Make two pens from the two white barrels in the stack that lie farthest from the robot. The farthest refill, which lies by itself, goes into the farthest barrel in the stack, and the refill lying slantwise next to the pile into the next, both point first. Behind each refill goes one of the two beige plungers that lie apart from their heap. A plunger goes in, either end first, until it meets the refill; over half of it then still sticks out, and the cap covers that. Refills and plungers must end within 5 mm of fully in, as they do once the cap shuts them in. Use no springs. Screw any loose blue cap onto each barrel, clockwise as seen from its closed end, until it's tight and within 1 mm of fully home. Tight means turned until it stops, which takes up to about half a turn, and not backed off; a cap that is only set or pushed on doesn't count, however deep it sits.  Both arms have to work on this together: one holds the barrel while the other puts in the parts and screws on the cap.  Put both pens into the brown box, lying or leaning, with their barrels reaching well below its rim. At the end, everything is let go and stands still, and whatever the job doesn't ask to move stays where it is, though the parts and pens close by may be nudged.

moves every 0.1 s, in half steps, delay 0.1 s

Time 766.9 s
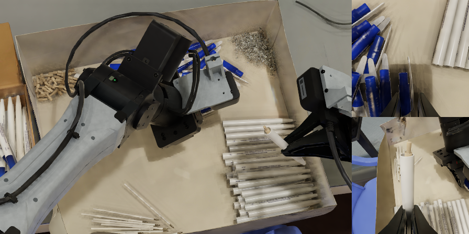C573 R531674291417552482495525597008 L507717315547587516534499406019

L500506498
L498506498
L498506498
L498506498
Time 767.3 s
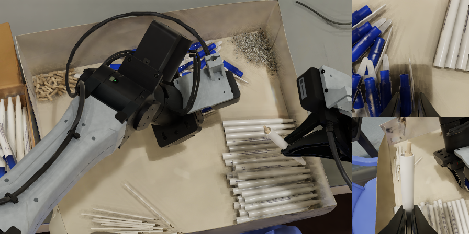C573 R531674291417552482495525597008 L507717315547587516534499406019

L496506498
L498506498
L498506498
L498506498
L498504498
L498504498
L498504498
L498504498
L498504498498498502481
L498504498498498502481
L498504496498498502489
L498504496498500502489
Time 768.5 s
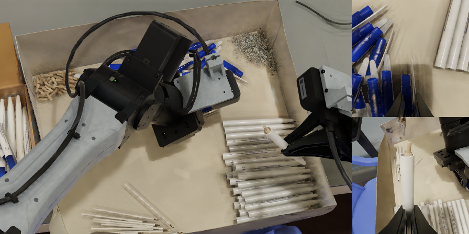C573 R531674291417552482495525597008 L507717315547587516534499406011

L498504496498500502489
L495486493
L491466493
L468434481500502504490
L445404468501504506490
L423368444515522526490
L415334433534542542490
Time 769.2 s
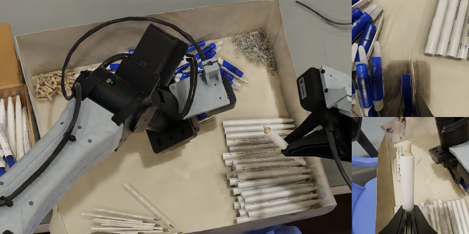C573 R531674291417552482495525597008 L503716310543590512533497406011

L416310437549560553490
L417308431556570560490
R483506492498498500493 L420326421553574566490
R465510486496496500493 L412346416551572572490
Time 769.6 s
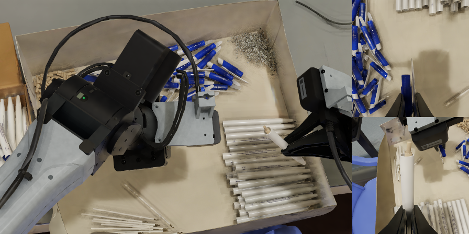C573 R531674291417552482495525597008 L492694300523595520505519402011

R434522473492490499493 L411360428547566569490
R414530461488488499493 L410366436545560565490
R396538455486488497493 L419374447542552557490
R390540460484492496493 L426384454539546550490
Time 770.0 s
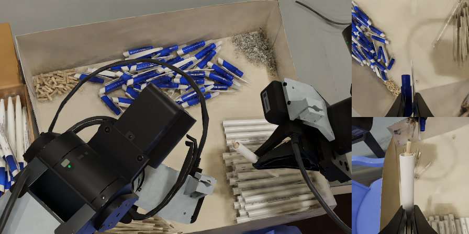C573 R520677286419552474488529595008 L482678287500594534464532413011

R393540469486494497493 L451414471531532533490
R400540475486496497493 L470442483522520520490
R415534483490498497493 L485462492515512510490
R427530486492500497493 L493470493514508503490
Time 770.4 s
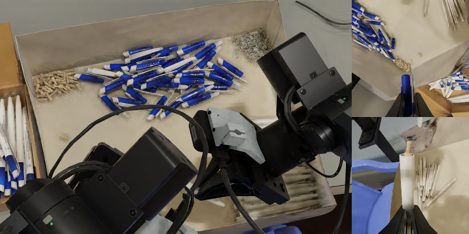C573 R503682278423551462481538591008 L477671281490589544443532424011

R445520492 L499470492512506499490
R456514497498502500493 L503472492514506497490
R472508503 L506468497515504495490
R483508506 L506466499515504494490
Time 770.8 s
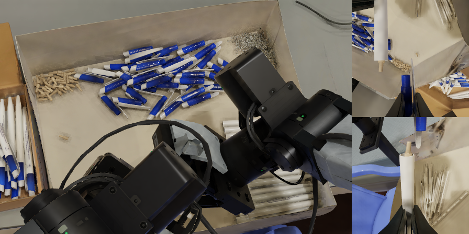C573 R495685275424550459480542588008 L477674279487588545439528426011

R489502507 L504460502515502492490
R493500507506500503493 L500460504513502491490
R493500505506500503493 L498458504513502491490
R493500505506500503493 L498458504513502491490
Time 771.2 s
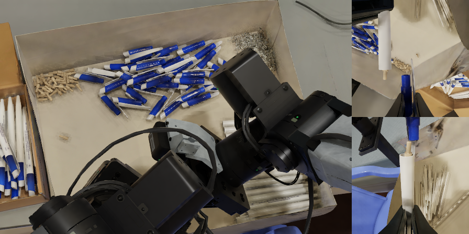C573 R494686276424550459481543588008 L478675279486588546438529427011

R494500503506500503493 L498458504511502491490
R496500502 L498456504511500489490
L500458502511500489490
L500466502509500491490
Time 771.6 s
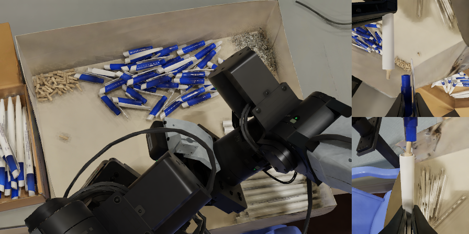C573 R493686276423550460481541589008 L478673279488587548438531428011

L500482502504500496490
hold
L502504502
R502502498 L502504502
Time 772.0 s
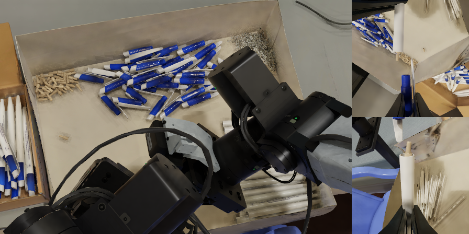C573 R493686276423550461481540589008 L477669279490586551439535429011

R502502498 L502504502
R502502498 L502504502
R502502498 L502504502
L502504502
L502504502
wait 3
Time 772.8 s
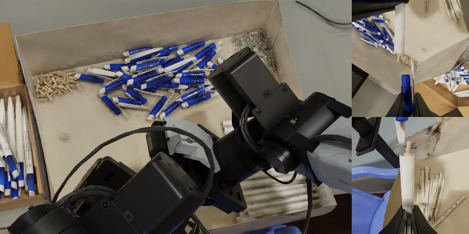C573 R493686276423550461481541589008 L478669279490586551439535429011

hold
R498492500500498502493
R496486502500498504493
R494482503 L502500500500500498490
R491478507501498506493
R489478507503498506493 L504498502
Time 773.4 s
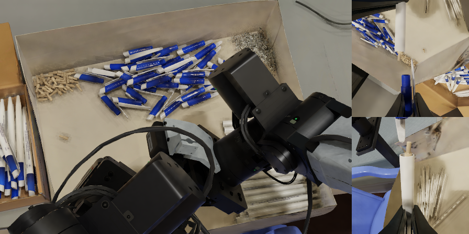C573 R493686276423550460481541589008 L478669279490586551439535429011

R489478507503498506493 L504498502502500498490
R491482505501498506493 L508498505504500496490
R491480505501498506493 L509496507505500494490
R489480505503498506493 L509496509505500494490
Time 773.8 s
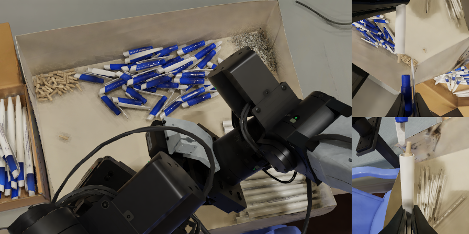C573 R493686276423550461481541589008 L478669280490586551439535429011

R489478507503498506493 L509496509505500494490
R489478507503498508493 L509496507505500494490
R491480505501498506493 L509496507505500494490
R494486501 L507498507
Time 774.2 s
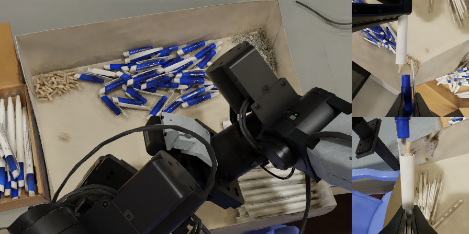C573 R492684277422550461480539590008 L479669280491585552440537429011

R496488502 L506498505
R496492500 L506498505
R498494498 L504498502
R498494498 L504500502
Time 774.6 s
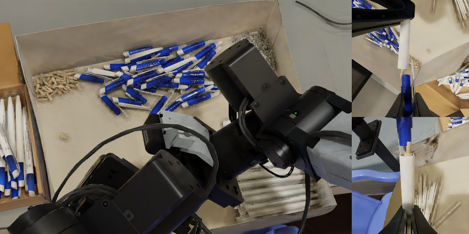C573 R491683278422549461480538590008 L479668281492585553440538430011

R498494498
R498494500
R498496500
hold
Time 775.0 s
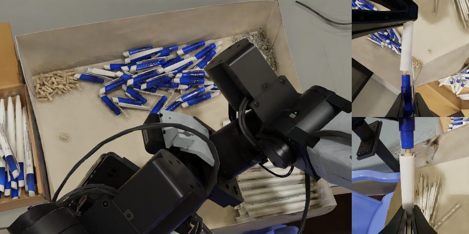C573 R491682278422548461479538590008 L480668281493585553440539430011

hold
hold
hold
hold
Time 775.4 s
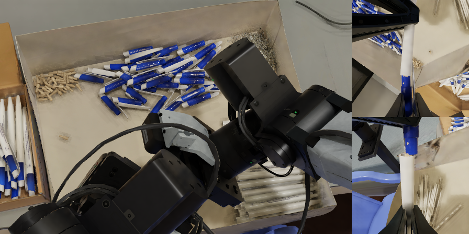C573 R491682278421548461479539590008 L480669281493584553440539430011

hold
R500502500498502498493 L498498498500504502490
R500502500494504497493 L498498500500506504490
R498498502494504497493 L500496500500506504490
R498496504496504498493 L500496500500506502490
R498496504500502500493 L500496500
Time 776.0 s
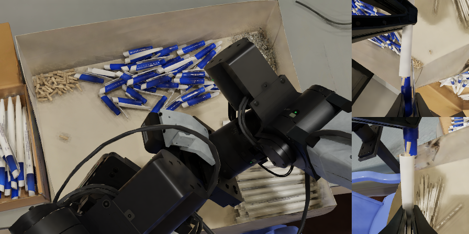C573 R491682278421548461479539590008 L480669281493584553439539431011

R498496504504500502493 L500496500500506502490
L502494502
R498498502500500500493 L504494502502504500490
R498498502498502498493 L504494502
